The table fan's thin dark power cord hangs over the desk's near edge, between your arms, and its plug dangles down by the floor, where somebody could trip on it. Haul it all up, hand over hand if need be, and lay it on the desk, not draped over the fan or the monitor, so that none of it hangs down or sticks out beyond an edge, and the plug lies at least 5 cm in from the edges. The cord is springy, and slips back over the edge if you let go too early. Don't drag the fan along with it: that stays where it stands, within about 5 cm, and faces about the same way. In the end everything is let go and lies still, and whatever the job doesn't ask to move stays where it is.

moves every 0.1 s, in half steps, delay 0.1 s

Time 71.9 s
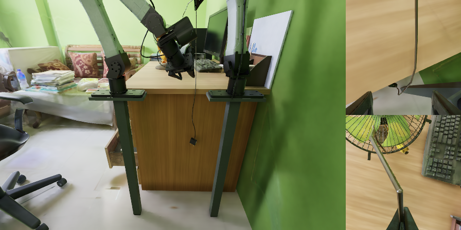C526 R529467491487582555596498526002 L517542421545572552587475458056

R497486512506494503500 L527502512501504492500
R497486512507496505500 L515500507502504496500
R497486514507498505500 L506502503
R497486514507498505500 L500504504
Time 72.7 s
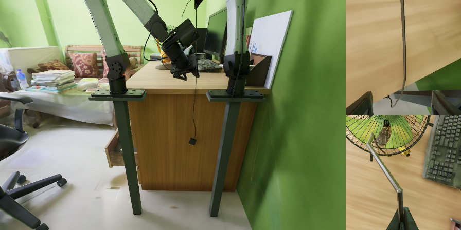C526 R529466492484582556596499528002 L521542423550570552585472456056

R497496506 L496504500
R498498504
hold
hold
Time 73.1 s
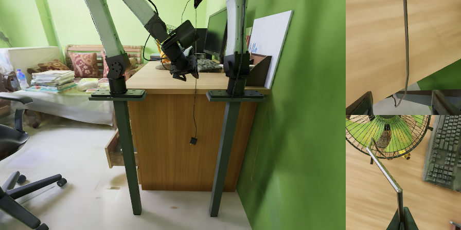C526 R529466493484581557596499529002 L520542423549570552586472456056

hold
hold
hold
hold
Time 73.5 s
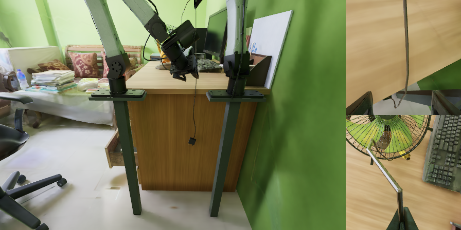C526 R529465493484580557596499529002 L520542423549570552586472456056

L511510509
L522520516
L528526520
L527518516
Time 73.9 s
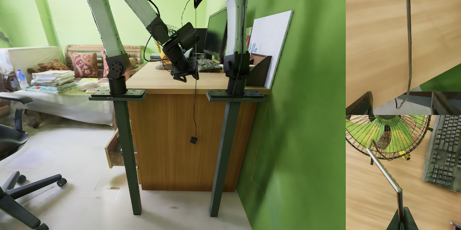C526 R529465493484580557596499529002 L521545424547571552587474457056

L531506511499502494494
L531500509499502492494
L529502509499502494500
L529500507501502494500
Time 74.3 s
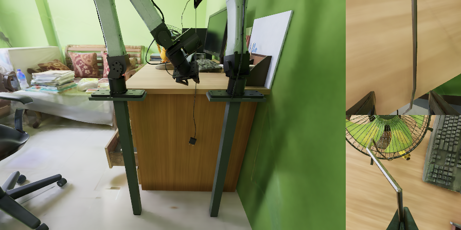C526 R529465493484580557596499529002 L523549427546572552587475457051

L529496507501502492500
L529494507501502492491
L529496509499500492491
L525494508499500494483
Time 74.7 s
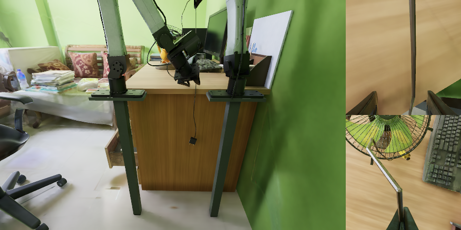C526 R529465493484580557596499529002 L524550427547571552587474457045

L522492504499502494488
L522486502499502494493
L522484502501502494500
L520486502
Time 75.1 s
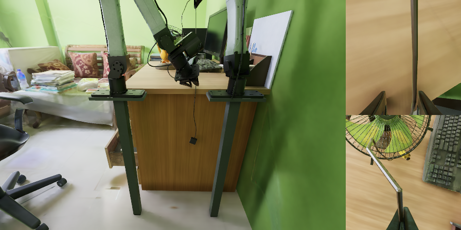C526 R529465493484580557596499529002 L525551428547571552586474457030

L518486502
L516488501500500496470
L508494501500500498470
L502500500500500500488
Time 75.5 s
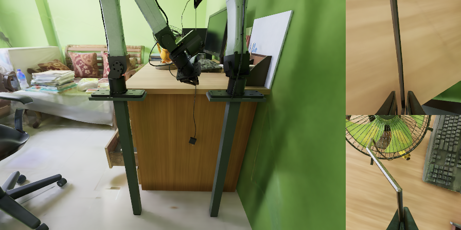C526 R529465493484580557596499529002 L528549428549570552586472456002

hold
hold
hold
hold
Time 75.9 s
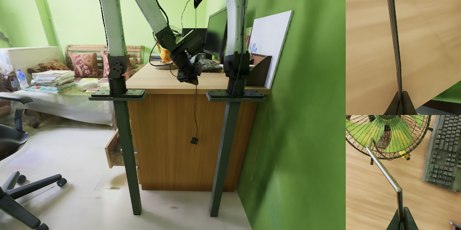C526 R529465493484580557596499529002 L528549428549570552586472457002

hold
hold
hold
hold
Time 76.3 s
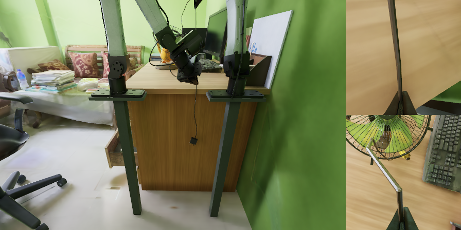C526 R529465493484580557596499529002 L528549428549570552586472457002

hold
hold
R507508493 L488470495495498490499
R513514487498498500500 L477440492490496481499
R518514480498494500500 L469404489485494471499
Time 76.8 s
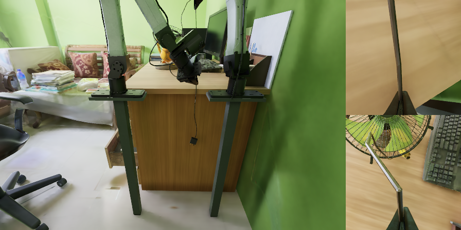C526 R529468493484582555596499529002 L527548428550570551585471456002

R524494478504494502500 L465384489481490468499
R524484476508494503500 L457382488479490472499
R522486474508492503499 L451386486478490476499
R520492474506492503499 L453376486478490476499
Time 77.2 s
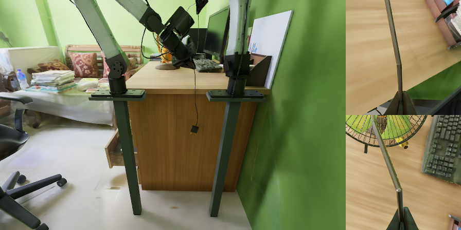C526 R532472491485584552595499530002 L523529426561562548579452461002

R520496476504492504500 L453366486476490474499
R520498478504490502499 L451366486476492476499
R518498478504490502499 L449370486476492476499
R518498476504490502500 L449374486476492478499
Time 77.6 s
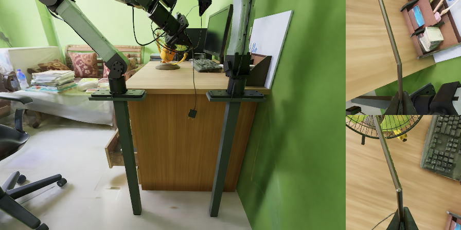C526 R536475488483585550594499533002 L517506425570555545570436469002

R518498474506490501499 L451374486476492476499
R520500474506490503499 L457374492476492476499
R520502476504490504500 L461374495478492474499
R522510478504490502500 L473386510478492474499
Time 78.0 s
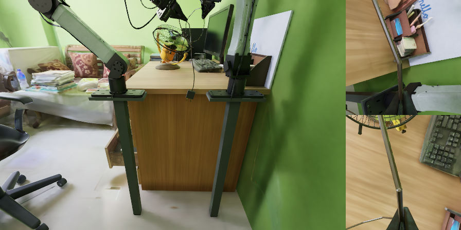C526 R539478484482586548593499536002 L512484424576549543561424478002

R520518480504490502500 L484398522477494472499
R524536482500486500499 L498422546484496481499
R529542485498484498500 L517442559489500491499
R531554489498480496499 L535464575494506497499
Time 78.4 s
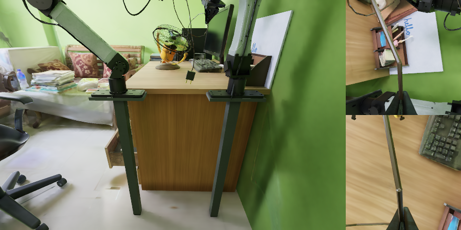C526 R544485482481587545592500539002 L508468431577542547552415490002

R533562489495478494499 L543474582498510498499
R533568489495478494499 L546478588502514496499
R533568491497476494499 L550468592507514491499
R534570493498476496500 L551464596511514487499
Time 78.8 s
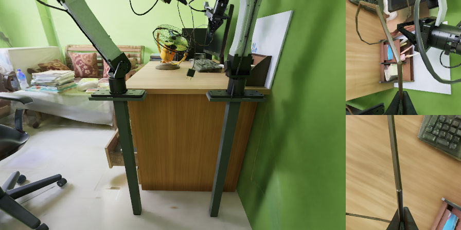C526 R551499480482591536589500546002 L514471449572551547558419498002

R534570493498476496500 L551460598515512485499
R534572495495476494499 L551464600517510486499
R532578497493476495499 L551470600517508486499
R528584498492476495499 L544480592517508488499
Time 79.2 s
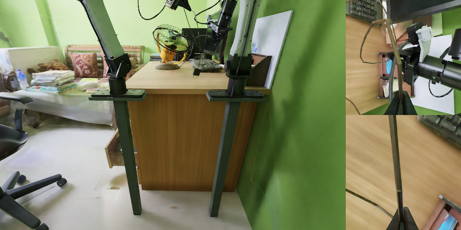C526 R557512479482594530585499553002 L520474467572552546559419499002

R524588496490478495499 L536492585517506488499
R513584493492480495499 L520512565518508494499
R507582493493482495499 L510528549518512498499
R501578494493484493500 L491554529516514505499
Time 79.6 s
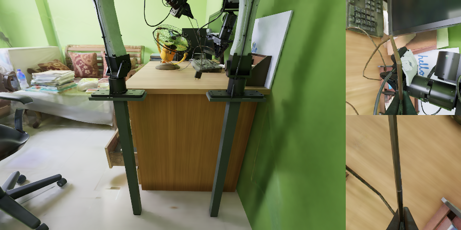C526 R561528478482596522579501562002 L524481481572551546559420496002

R500576496493486491499 L476582518515514509499
R496570496491486489499 L455596508513514511499
R493564495491486489500 L440592501515516511499
R492554495491486489499 L428578498519516510499
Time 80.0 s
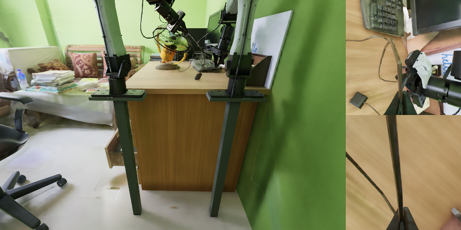C526 R560540478485597517575500566002 L515503483568560542568426496002

R493548493489486489499 L421564495523518508499
R495540490489488489499 L419560495525520508499
R495534488487488491499 L417566495523520508499
R497522486491490493539 L417570495523522510499
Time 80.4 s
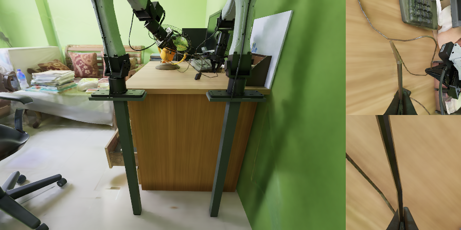C526 R559546479488598513571499570002 L501519482565565540573432493002

R499512484492494497539 L417570495521522510499
R502492482496496498525 L422566499521522512499
R502476478494496501500 L428568500519522512499
R505448471 L436566498515524515499
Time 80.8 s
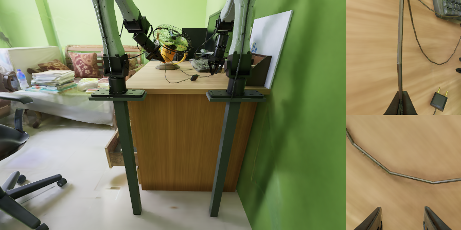C526 R559548479490599512570498572039 L485533481561568541578438487002

R507418467496498502500 L439562495513524515499
R509384467 L449548496513524515499
R513368465 L455540496513522515499
R510370457 L465532495511522515499
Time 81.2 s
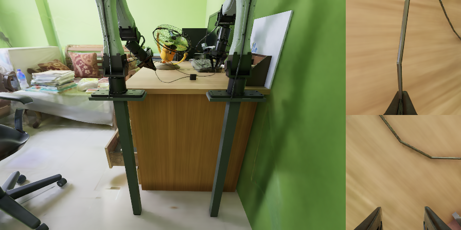C526 R560537477490599514569497572040 L473544482557573539582446481002

R509380447492498505500 L471528493509520515499
R503422447488498505500 L485518491505516510499
R500456454488498505500 L495510492503510506499
R495482462488498505500 L499504494500506502499
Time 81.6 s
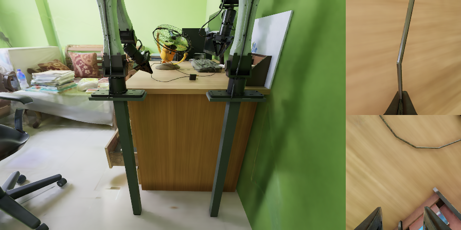C526 R563521475490598516569495572040 L469548482554575538584453472002

R493486470490498505500 L499502494
R494486478494500505500 L499502494
R494486480494500505500 L499502494
R495486486 L502500496
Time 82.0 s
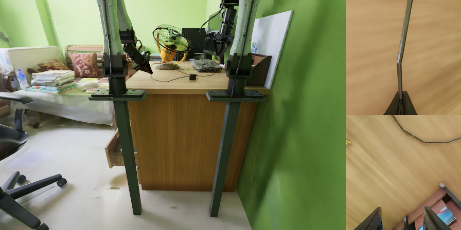C526 R562521472490599512569498573040 L468548481554575538584454470002

R497486492 L502500496
R500490496
R500494500
hold
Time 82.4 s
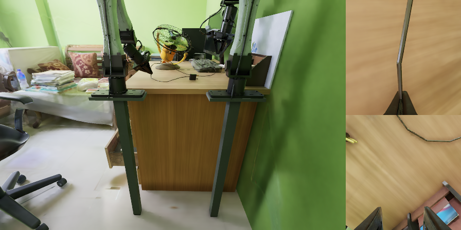C526 R562519471488599511569500573040 L468548481554576537584454471002

hold
hold
hold
L500498502502500500527
L500498502502500500527
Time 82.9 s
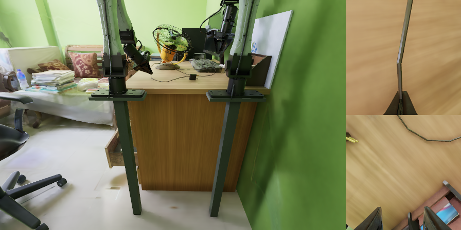C526 R562519471488599511569500573040 L468548481554576537584454471008

L500498502502500500519
hold
hold
hold
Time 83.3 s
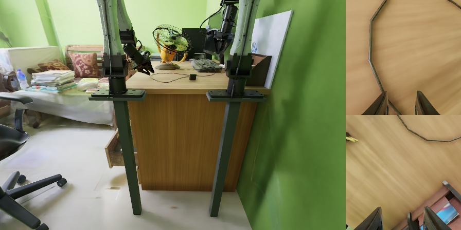C526 R562519471488599511569500573040 L468548481554576537584454471028

L487458491500500500522
L474418482500500500522
L459382473502502500512
L455364468
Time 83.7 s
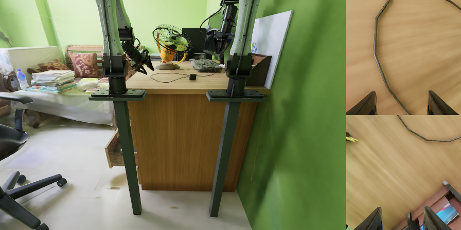C526 R562519471488599511569500573040 L465543480553576537584454472049

L453376450498506498500
L456392432490506497500
L457398425488508497500
L459394425488508497500
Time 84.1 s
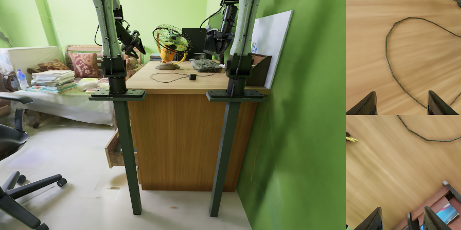C526 R562519471488599511569500573040 L455522478552574542585457471049

L481424439490510495500
L502460452490510495500
L519490460489510493500
L516494473493506495500
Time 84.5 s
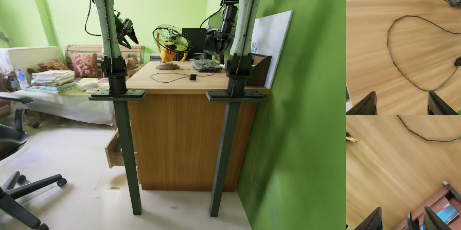C526 R562519471488599511569500573040 L449511472552575539585456471049

L513492483498504496500
L509490489
L507490491
L504492496
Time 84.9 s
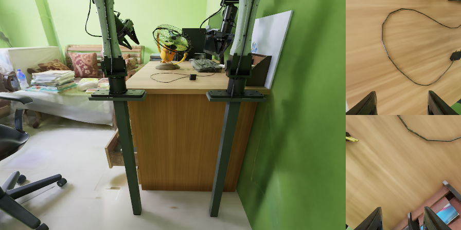C526 R562519471488599511569500573040 L451511469555575536584454471049

L502494500
L500496502
L500496502
L498498502
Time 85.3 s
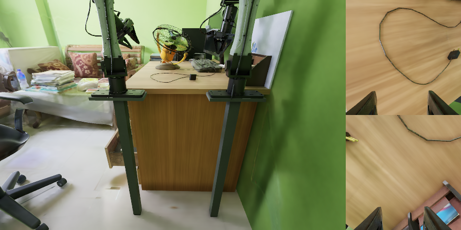C526 R562519471488599511569500573040 L451511469555575536583453471049

L498498502
L500498502
hold
hold
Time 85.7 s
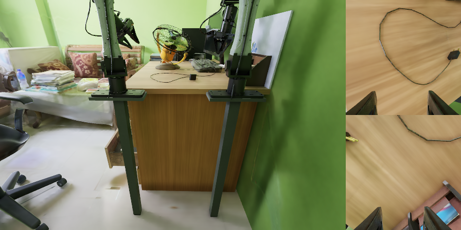C526 R562519471488599511569500573040 L451511469555575537583453470049

hold
hold
hold
hold
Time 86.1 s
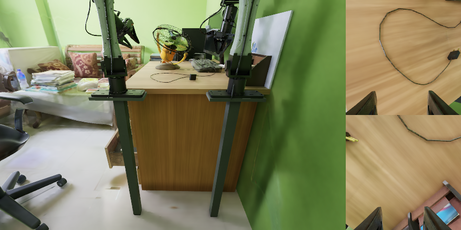C526 R562519471488599511569500573040 L451510469555575537583453470049

hold
hold
hold
hold
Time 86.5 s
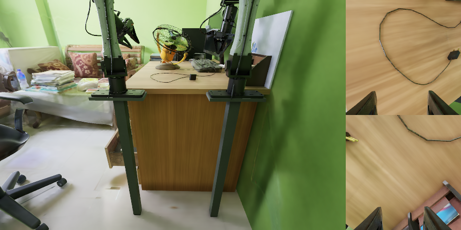C526 R562519471488599511569500573040 L451510469555575537583453470049

done
